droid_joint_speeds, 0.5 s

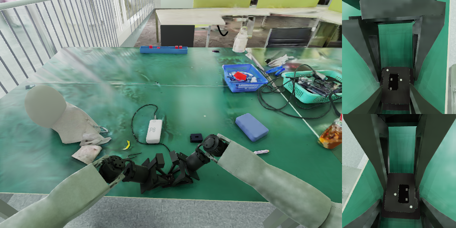R joints -37 -33 56 94 -11 -24 67, 496 52 13, -22 72 -66, 97 25 -5, 46. L joints 21 52 -43 -110 27 28 42, 489 83 22, 17 -77 -62, -98 -21 1, 30. Torso joints -450. Base. Camera 155 61 624, 77 0 -64, -1 -100 0

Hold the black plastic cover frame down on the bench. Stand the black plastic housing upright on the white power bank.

[-0.01, 0.00, 0.01, 0.00, 0.01, 0.00, 0.00, 1.00, 0.01, 0.01, 0.01, -0.03, 0.01, 0.03, 0.00, 1.00, 0.000, 0.000, 0.000, 0.000]
